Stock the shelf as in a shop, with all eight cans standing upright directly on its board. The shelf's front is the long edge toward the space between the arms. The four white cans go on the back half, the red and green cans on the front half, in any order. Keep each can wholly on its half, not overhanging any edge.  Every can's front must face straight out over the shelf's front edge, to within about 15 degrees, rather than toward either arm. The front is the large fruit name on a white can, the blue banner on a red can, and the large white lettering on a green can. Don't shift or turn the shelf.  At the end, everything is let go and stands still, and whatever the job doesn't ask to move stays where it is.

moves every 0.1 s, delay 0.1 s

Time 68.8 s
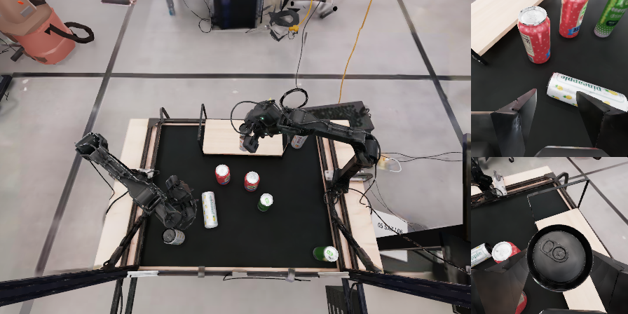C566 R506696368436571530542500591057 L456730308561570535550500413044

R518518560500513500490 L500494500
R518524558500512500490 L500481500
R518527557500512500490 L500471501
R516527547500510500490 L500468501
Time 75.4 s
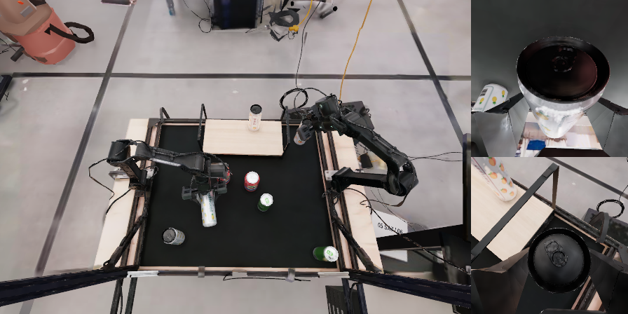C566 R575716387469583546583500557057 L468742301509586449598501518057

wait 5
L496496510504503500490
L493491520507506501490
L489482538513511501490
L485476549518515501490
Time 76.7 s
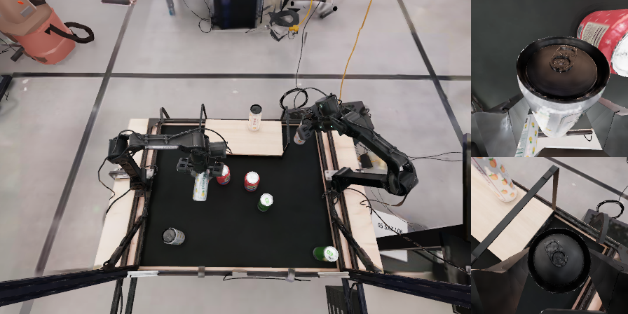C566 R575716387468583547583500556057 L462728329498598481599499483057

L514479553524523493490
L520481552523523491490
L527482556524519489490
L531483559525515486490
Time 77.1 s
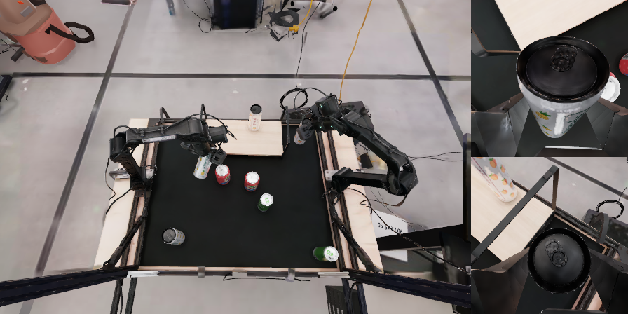C566 R575716387468583547583500556057 L468720350508599512588499452057

L534486561524509485490
L535489560523504485490
L536492559522500485490
L537495559522499485490
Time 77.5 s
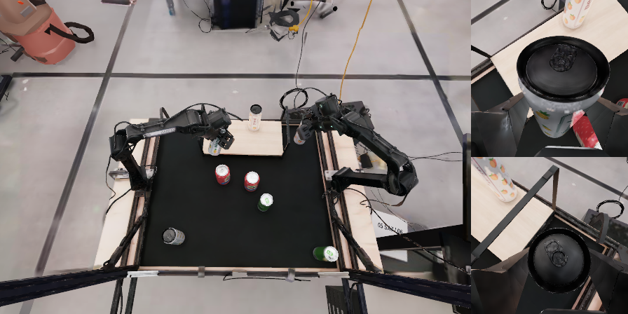C566 R575716387468583547583500556057 L481715375530587540581499441057

L537502558521498485490
L537507557520498486490
L531510549517499488490
L526511541515499489490
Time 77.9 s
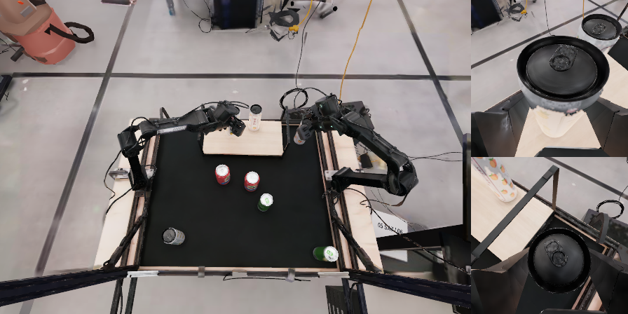C566 R575716387468583547583500556057 L496718397544565562582499442057

L516512524510499493490
L508513512505499497490
L502513504
L501513502
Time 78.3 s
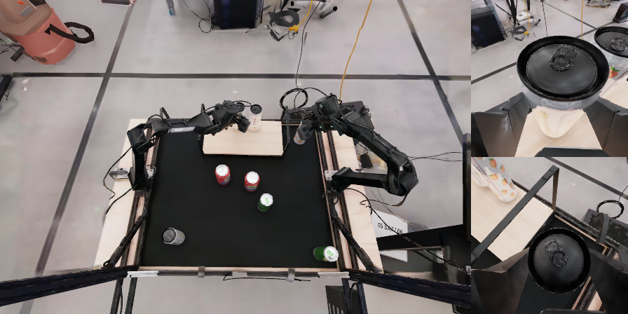C566 R575716387468583547583500556057 L502724406549554569582500442057

L500510501
L500507501
L499504501
L499503501
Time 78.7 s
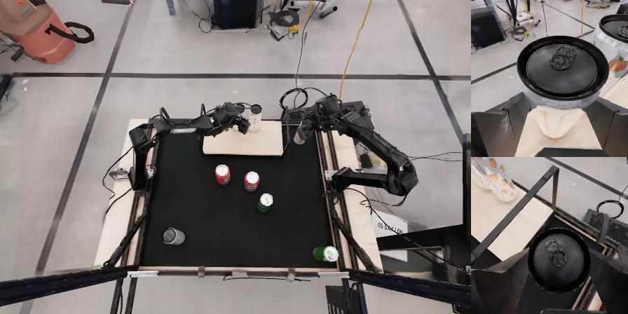C566 R575716387468583547583500556057 L502726407549553569582499442057

L499502500
L499502500
L499503500
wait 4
R498489500 L500501500500500500516
R497478501 L500501501500500500516
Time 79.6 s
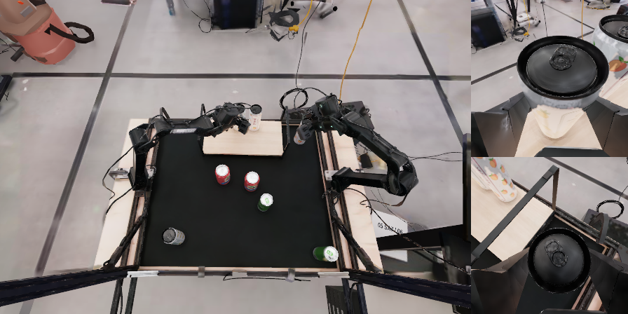C566 R575715387468583547582500557057 L502726407549553569582500443058

R494459501 L500501501500500500512
R491448501500499500490 L501498500
R490439501 L498495495
R490439501500499501490 L494493491
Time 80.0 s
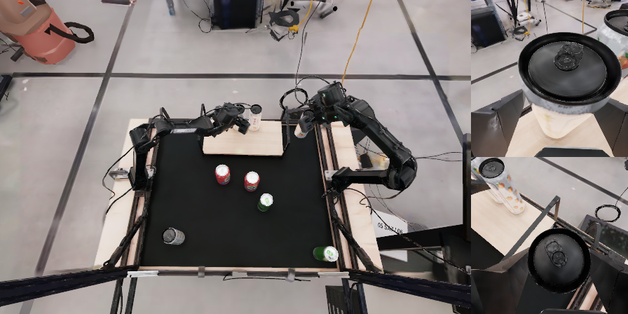C566 R572698388468582547582500557057 L502727407549553569582500443071

R483449501500497500490 L488487483
R475459501500495500490 L483485477
R459473503499492500490 L485484473499502500500
R448479505500490500490 L490487472498505501500
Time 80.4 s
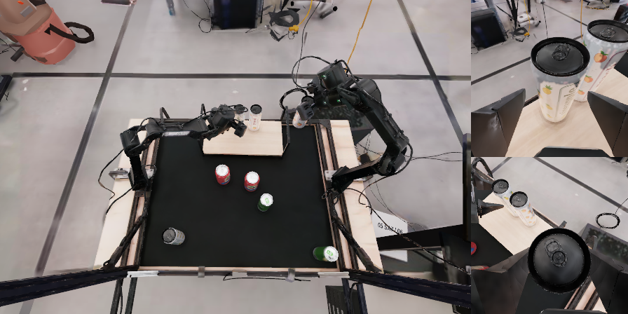C566 R563679389465582545579500562057 L497721399549553569582500442071

R448496508500489500490 L500491457497515503500
R455508511500490500490 L508493443496524505500
R467528516500491500490 L515495432496532506500
R474541519500492500490 L517497431497534506500
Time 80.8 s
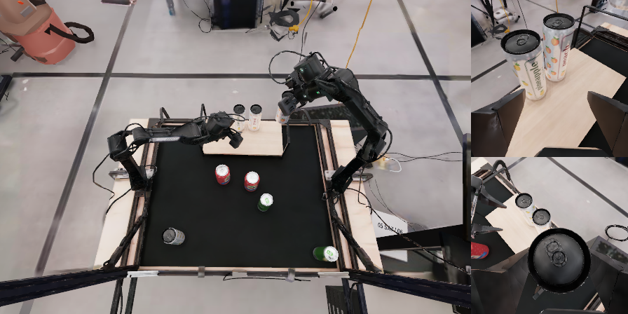C566 R544679393459582540570500572057 L498717381561559553566500425071

R485555522500493500490 L519501431498535506500
R492559523501494500490 L520502432498535506500
R496558521500495500490 L520502433499535506500
R497552519500496500490 L519502434500535505500
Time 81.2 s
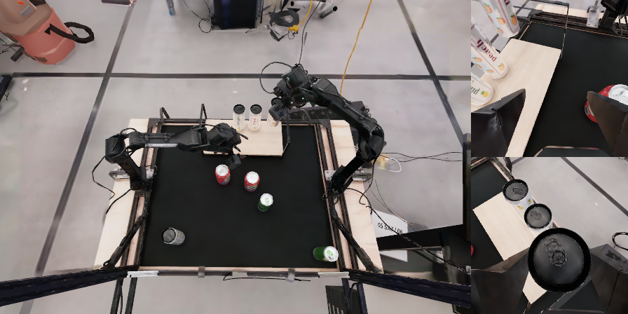C566 R539701401456582536563499578057 L506717353573566517523500403071

R498538512500497501490 L519503432501535503500
R499529507 L518504432502535503500
R500519503 L515504438502531502500
R499514501 L513503445501527501500
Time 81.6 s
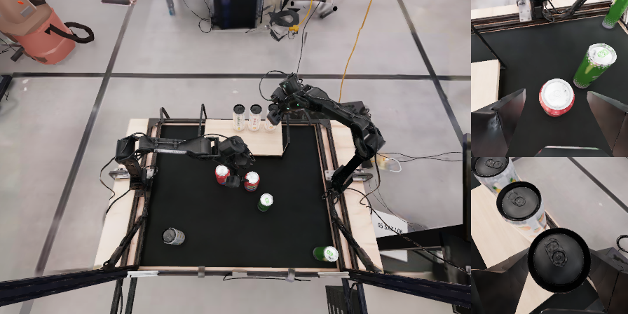C566 R538716405455582534560500580057 L514719327569570482474500403071

R499509500 L509502460500520500500
R500507499 L506501471500515500500
R500505499 L503501487500507500500
R500503499 L502500496
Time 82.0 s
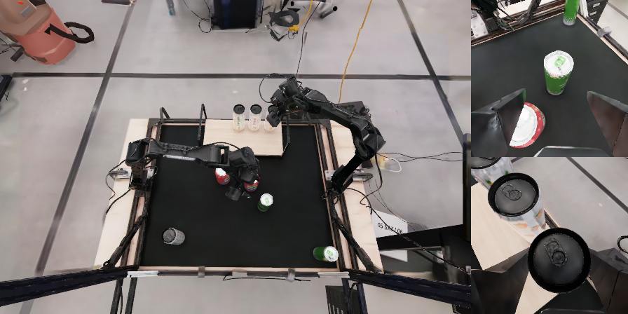C566 R538718405454581535560500580057 L518720312562570465450500413071

R501504500
R501504500
R500503499
R500502499
R500503499
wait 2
R500502499500500499515 L506505496
R501502500500500499515 L511511492
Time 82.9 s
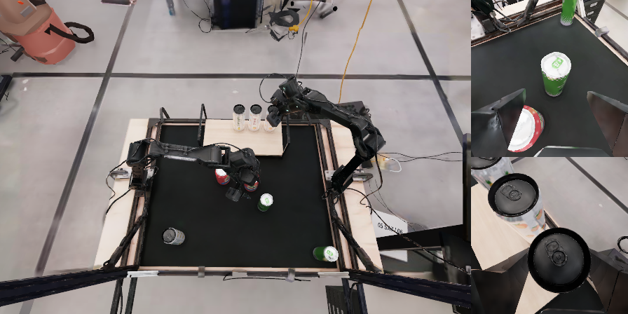C566 R538718406454581535560500580058 L518720311561570464450500414071

R500502500500499500512 L521519486
R500498501 L527523483
R503493498 L526522485
R505489496 L520518488
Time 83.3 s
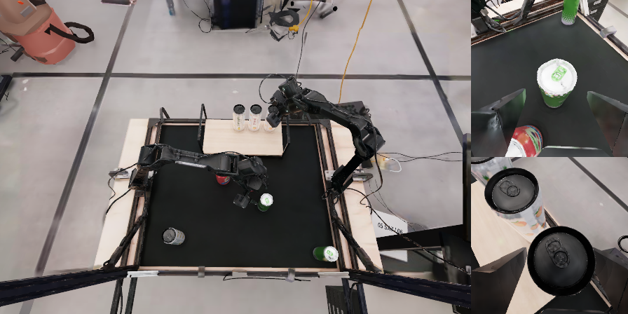C566 R538719405454582534560500580071 L526728306561570464450500414071

R510481493 L514512492
R513475491 L511509494
R512477489500499499500 L507506495
R509482489500498499500 L504503497
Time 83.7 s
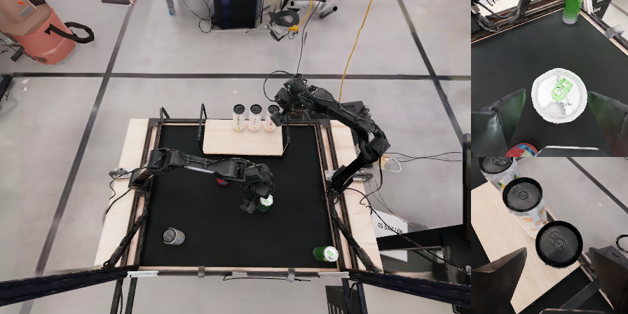C566 R542712402454582534560500580071 L532733303561571464450500414071

R510489474498489498500 L502501498500500500467
R511490460498482496500 L502501500500500500467
R513495443498473494500 L501501500500500500479
R514497434498469492500 L500501500500500500487
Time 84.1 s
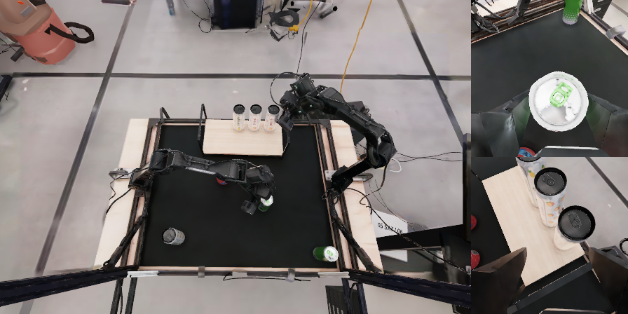C566 R546707390452585524545500589071 L533734302561571464450500414053

R514500433498466492500 L500498500500500500487
R513501435499466493500 L500494500500500500487
R512503438500466494500 L500482500
R511505440501466495500 L500470500
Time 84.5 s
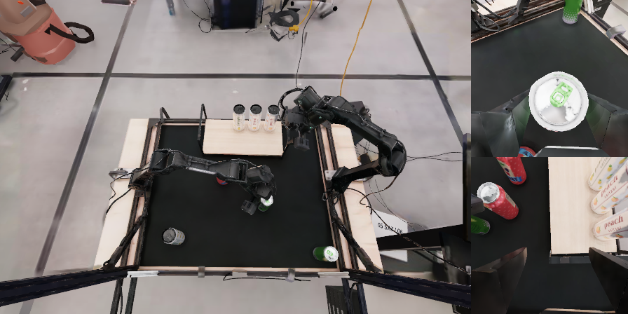C566 R552706363456590500500500600071 L533733302561571464450500414053

R511506443501465496500 L500465500
R511507445501465497500 L499468500
R510508447501465498500 L499481500
R510509448501465499500 L500492500
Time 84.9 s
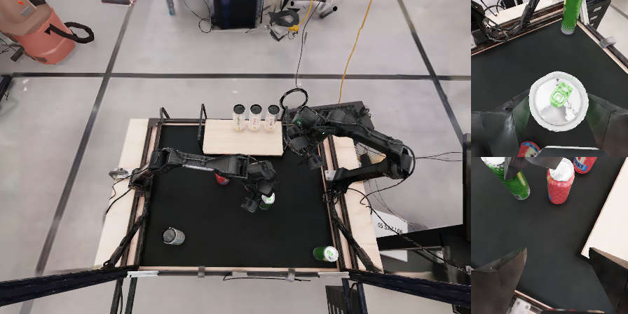C566 R557709340466592482453500588071 L533722302561571464450500414053

R510508450501465500500
R511508450501466500500
R512507451500466500500
R512506451499465501500
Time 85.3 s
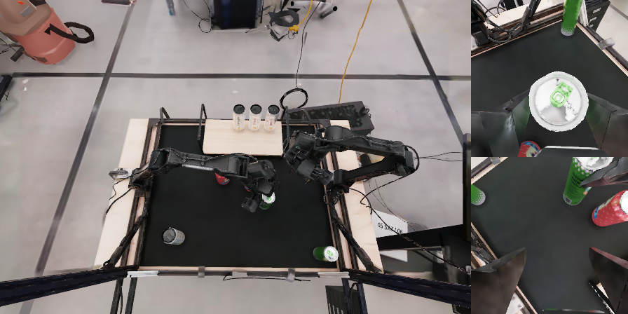C566 R561712319479593469417500556071 L533721302561571464450500414053

R512506452499465501500
R512507452499465501500
R512507453498466500500
R513507452498465500500
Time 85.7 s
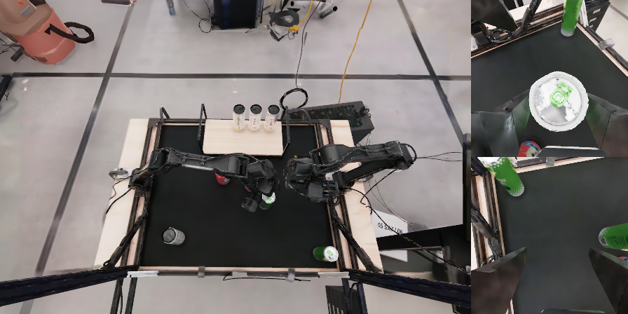C566 R566715300496592461401500511071 L533721302561571464450500414053

R513507451499465500500
R514508450499465500500
R514509453499468500500
R514509455499470500500
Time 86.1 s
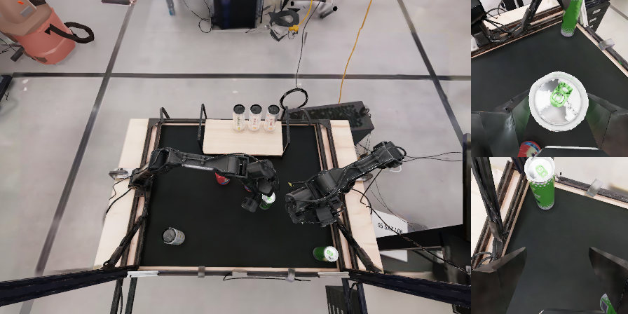C566 R573718280516591462407501463071 L533721302561571464450500414053

R510507466499476501500
R507505474499482501500
R503502487499491500500
R501500495
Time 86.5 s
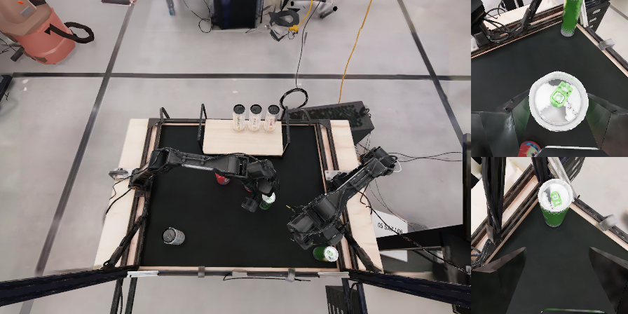C566 R577721268526591468422500437071 L533721302561571464450500414053

hold
hold
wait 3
R506505494 L505499511500496500490
R511510489 L509499521500491500490
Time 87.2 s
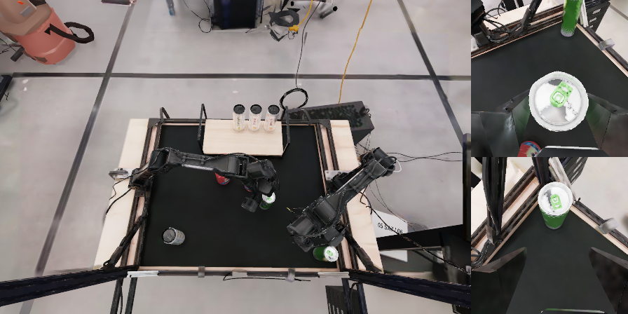C566 R577721267527591468423500436071 L533721303561571465450500413053

R519519479 L515498540500483500490
R523524472 L518498551499478500490
R523522473 L514496562499475500490
R518518479 L509494565499474500490
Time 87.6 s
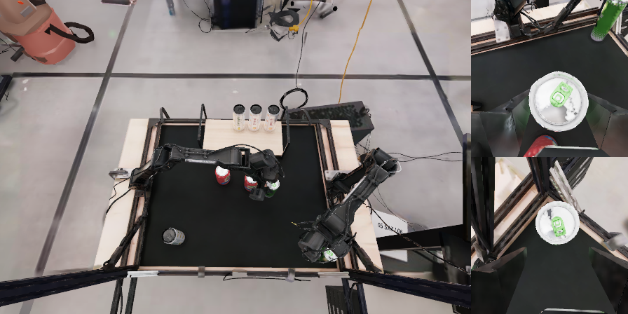C566 R585728258527591468423500436071 L539720319568571480472500404053

R511512485 L498495566499474500490
R509510489 L489495566499474500490
R505506494 L481496564500475500490
R503505496 L477495562500476500490
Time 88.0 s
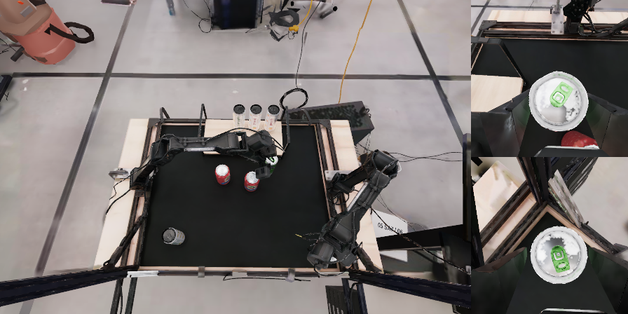C566 R590733253527591468423500436071 L537717345571571506508500400053

R502502498500501500467 L474496561500477500490
R501502499500500500467 L474497560499478500490
R500501500500500500479 L479502549499482500490
R500501500500500500487 L483507539500485500490
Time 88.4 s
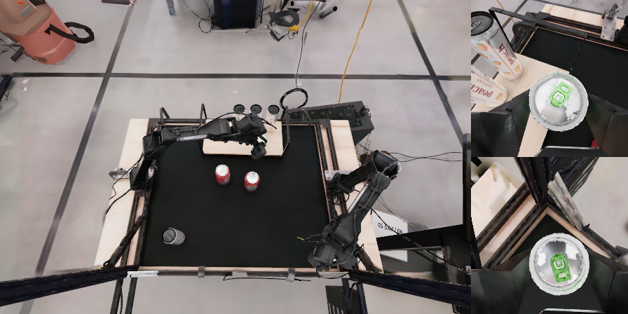C566 R591734252527591468423500436053 L526715370566570527539500408053

R500497500500500500487 L490513521500492500490
R500494500500500500486 L496516509500497500490
R500482500 L500515502
R500471500 L500512500
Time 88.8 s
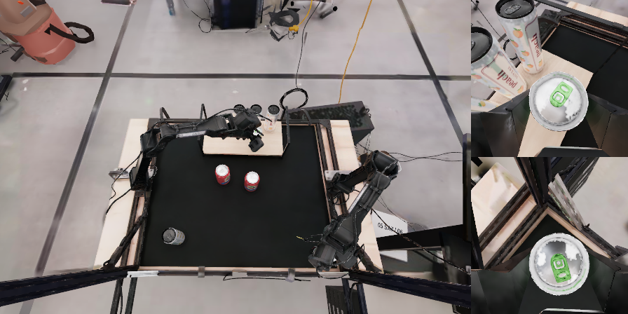C566 R591733252527591468423500436053 L523720378562570535549500413053

R501468500 L500509500
R500471500 L500508500
R500483500 L501503500
R500493500 L500503500
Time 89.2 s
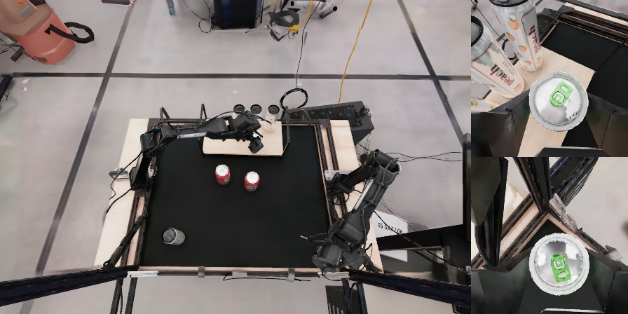C566 R591722252527591468423500436053 L523723377563570534548499412053

L500503499
L500502499
hold
L500503500
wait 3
R493499510500507500490 L500501500500500500516
R487498520500513500490 L500501500500500500516
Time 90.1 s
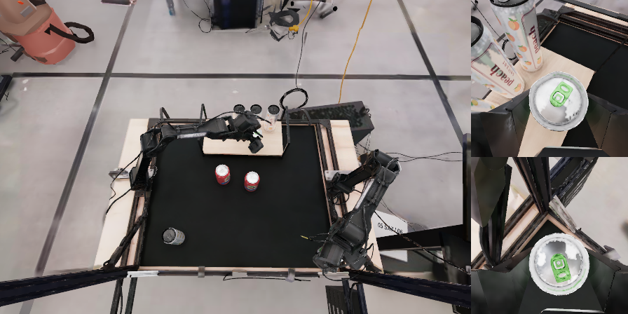C566 R590721252526591467422500437053 L523723377563570534548499412054

R477497536500522500490 L500501500500500500512
R470496546500527500490
R466495553500532500490 L497495499
R466495555500534500490 L494490497
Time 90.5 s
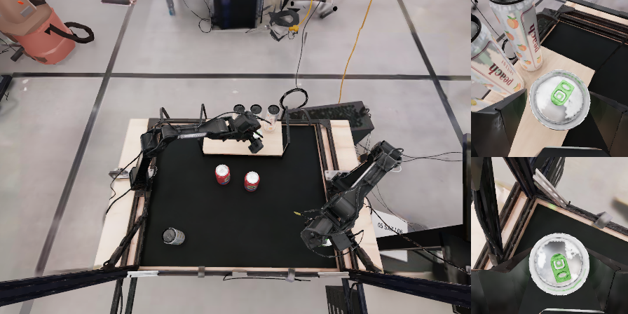C566 R580719267514591461407499464053 L523723377563570534548499412067

R468496557500535499490 L489483494
R469496557500534500490 L485478492
R471497556500534500490 L485480491
R472497556500534500490 L487484490500499501500
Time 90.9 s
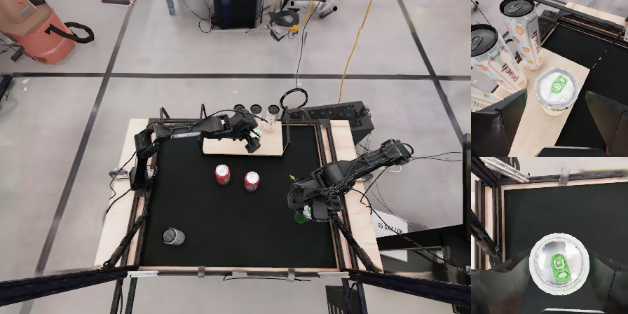C566 R567717289494591458401499512053 L518716375563570534548500412067

R474497557500534500490 L480490477499498503500
R474496558500534500490 L472491465498498504500
R475495560500534500490 L465494454496497505500
R476494561500534500490 L463494450496496505500
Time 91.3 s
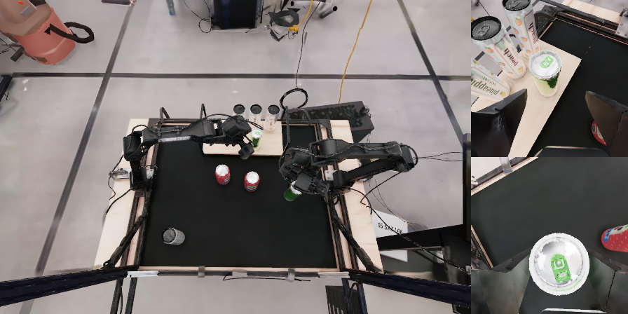C566 R556715313476591466417499557053 L510712364559573534550500413067

R478494562500534500490 L462497446496497505500
R478493563500534500490 L462499446497497505500
R479494564500534501490 L461501446497498504500
R481495565500534501490 L461502447498498503500
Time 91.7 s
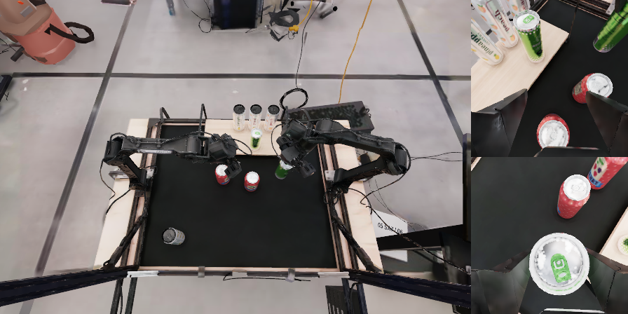C566 R546713338463591481453499588053 L495710342553578533553500415067

R483499566500535500490 L462504446498499501505
R484503566499535500490 L462505446499499501505
R489510559499530500490 L461506447499501500500
R492513552500526501490 L460506448
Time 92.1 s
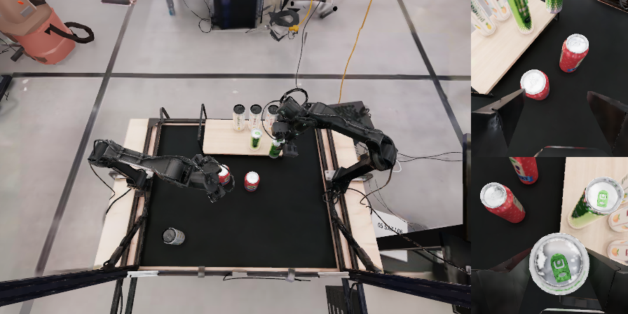C566 R540714364458591500499500600053 L480711320551579533554500416071

R496515533500516500490 L460506448500503499500
R498514517500508500490 L459505448501505499500
R499515505 L458505450501506498500
R499514501 L458505450502507497500
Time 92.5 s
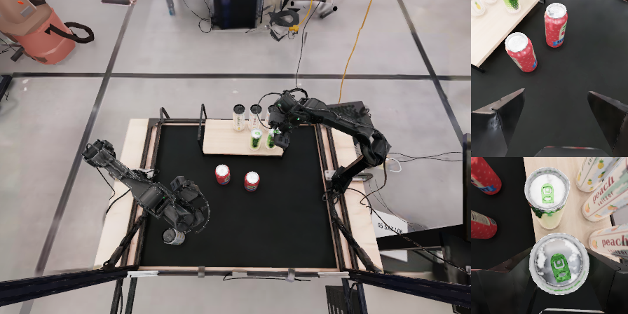C566 R538720376459591508519500598053 L464713298554578531549500413072

R500510500 L457505450502507496505
R500507500 L457505450502507496505
R500504501 L462504458501507496500
L468504465501506496500
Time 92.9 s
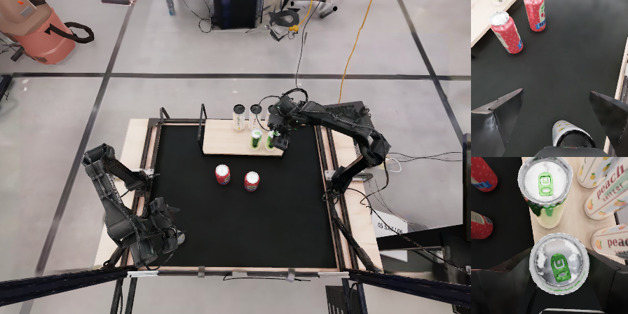C566 R538723376459591508519500598053 L447714278562574527540500408076

L477503474501505496500
L483502481501504497500
L492501491
L497500497
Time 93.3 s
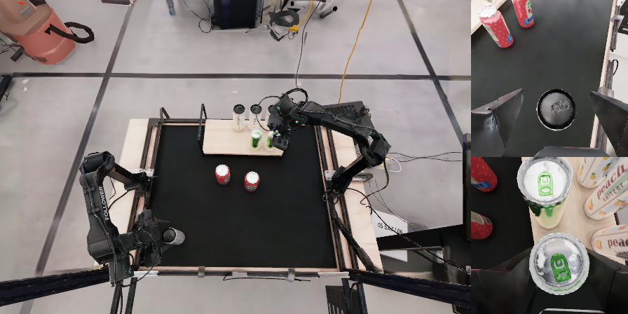C566 R538724376459591508519500598053 L438716268567571524533500406076

hold
hold
hold
R500500499500500500515 L501509500
R500500500500500500515 L501518500
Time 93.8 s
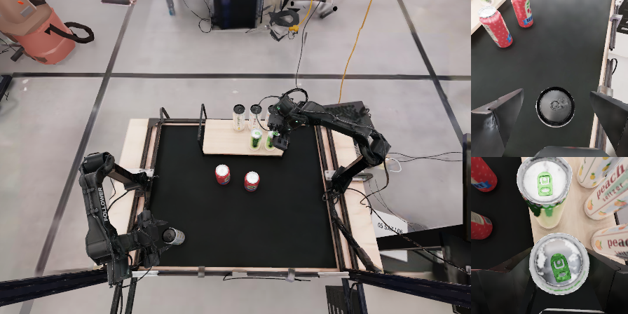C566 R538724376459591508519500598054 L438716268567570524533500406076

R500500500500500500512 L501526500
L500528500
R503496499 L500523500
R506492499 L500517500
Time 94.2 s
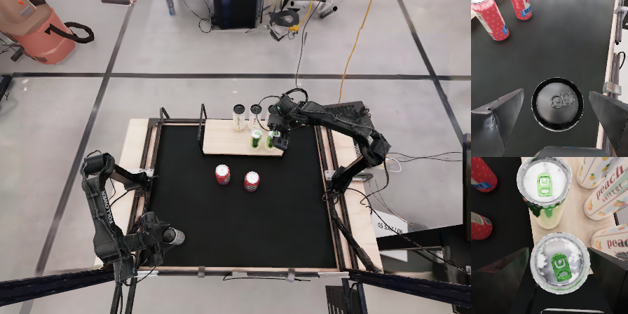C566 R538723376459591508519500598066 L438726268567570524533500406076

R512484498 L501510500
R516478497 L501508500
R515479495 L500504500500499500467
R512482493 L500503500500499500467
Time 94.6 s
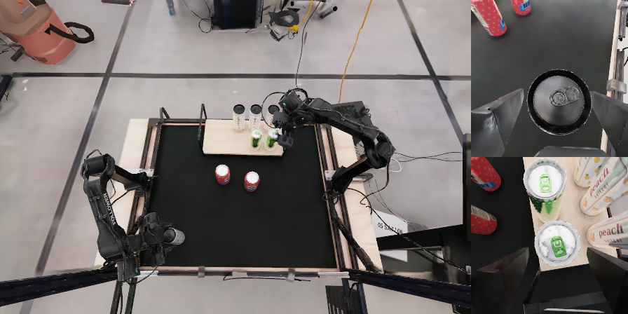C566 R543717375459591509520500598066 L438730268567570524533500406070

R508487482500502500500 L500501500500500500479
R505489472500503500500 L500500500500500500486
R499497459499505499505 L500497501501500500486
R495503451499505499505 L500494500500500500486
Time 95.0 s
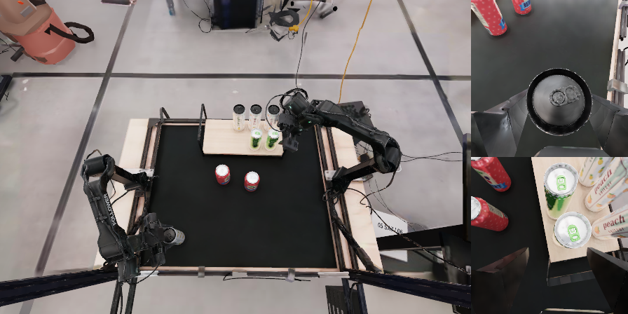C566 R545711367459591510522500598067 L438730268567570524534500406057

R489511444499505500505 L499482500
R486516442499505501500 L500471501
R484519442500505500505 L500467501
R483519444500505500500 L500470501
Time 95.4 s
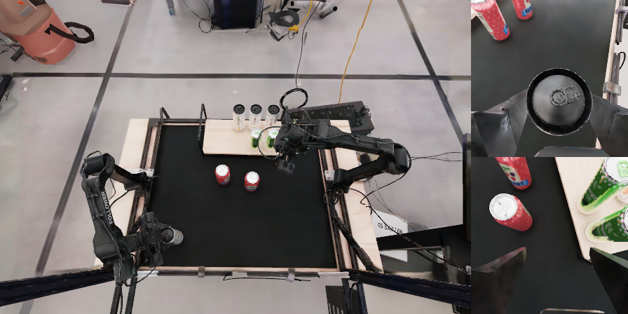C566 R541716344460591512528500596073 L438723268566571524534500406057

R485517451500504501500 L501483500
R487515459499504500500 L501494500
R491511470499503500500
R493507478
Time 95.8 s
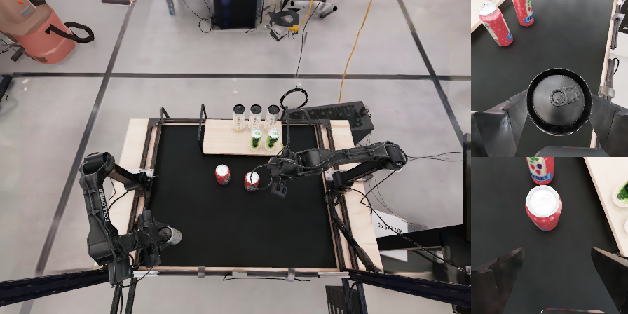C566 R535722326460591514533500594076 L438717268567571524534500406057

R497504490
R499501497
hold
hold
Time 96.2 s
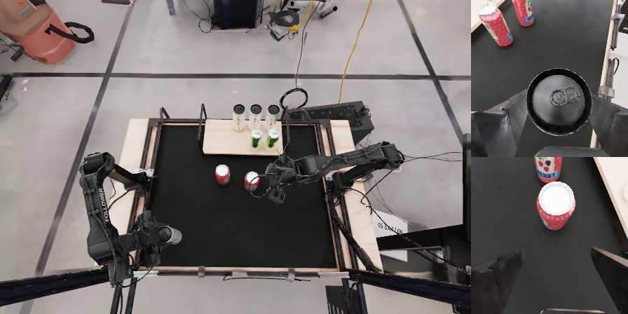C566 R534724322460591514535500594076 L438717268567571524534500406057

hold
R492505503 L505495510500502500490
R484511506 L510491519500503499490
R473519510 L518486535501505499490
R464524513 L523482546501506499490
R467523512 L525479555501507499490
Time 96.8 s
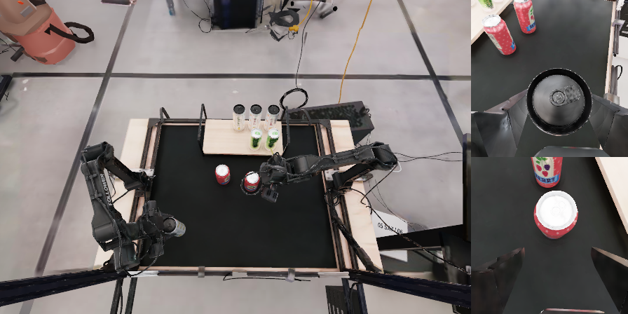C566 R526729325460591515535500594076 L443712278568570521530500404057

R473518510 L525479557500506499490
R481512506 L523480559501505500490
R486509505500501500500 L521480561501504500490
R492506503 L520483561501504499490
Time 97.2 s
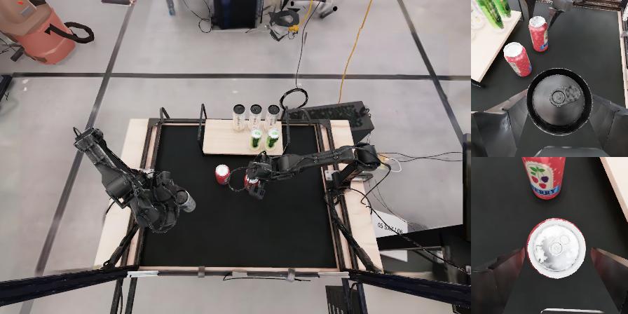C566 R517736328461591515535500594076 L453704302569570516523500403057

R494504502 L520485560501504499490
R497502501500500500475 L520488558502506499490
R498501501500500500475 L520489557502507499490
R499501500500500500484 L522491558501509499490
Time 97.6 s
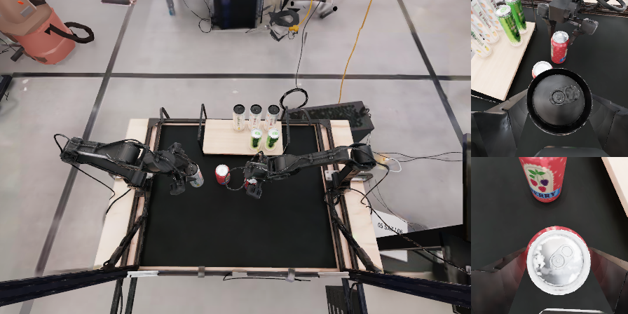C566 R515738329461591515535500593067 L460699327570571512517501401057

R500501500500500500486 L523492559501510499490
R500497500500500500486 L524494561501511499490
R500494500500500500486 L524495560501512500490
R500481500 L523499562501511500490
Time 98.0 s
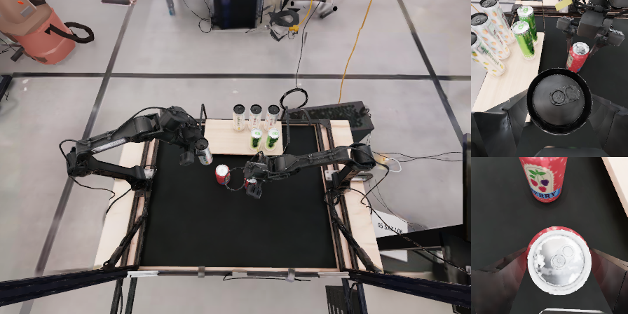C566 R515738329461591515535500594066 L469697351571570503504500400057

R500470500 L523502561501511499490
R500466500 L521509562501509499490
R500469500 L519513562501508500490
R500482500 L516519560501507500490
